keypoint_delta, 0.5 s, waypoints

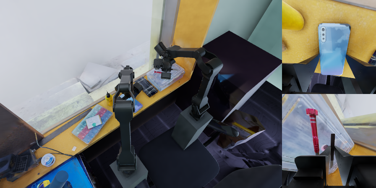R 174 833 803, 8 90 42, 11 -43 90, 8. L -66 881 573, 1 100 1, 69 -2 73, 72. Camera 903, 0 82 58, 100 0 0

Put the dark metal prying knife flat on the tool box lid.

R500498500499508487503492518 L500500500510500511490500490
